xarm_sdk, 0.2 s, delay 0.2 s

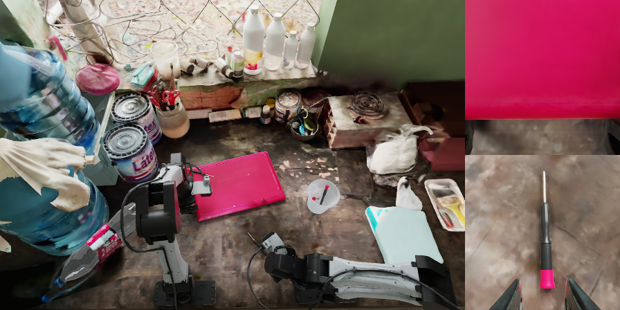R 103 -57 55, 46 36 -81, 60 -80 -2, 32. L 334 238 17, 4 -12 -99, -97 -23 -1, 98. Camera -115 49 984, 57 2 -82, -1 -100 -3
right.set_servo_cartesian([102.7, -57.0, 54.9, -178.9, -35.6, 36.2])
right.set_gripper_position(274)
left.set_servo_cartesian([334.0, 238.0, 16.6, -179.1, -7.0, -76.7])
left.set_gripper_position(849)

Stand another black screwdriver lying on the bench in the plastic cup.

right.set_servo_cartesian([102.7, -57.0, 55.2, -178.9, -35.7, 36.2])
right.set_gripper_position(281)
left.set_servo_cartesian([329.3, 201.0, 24.1, -180.2, -12.4, -75.3])
left.set_gripper_position(850)
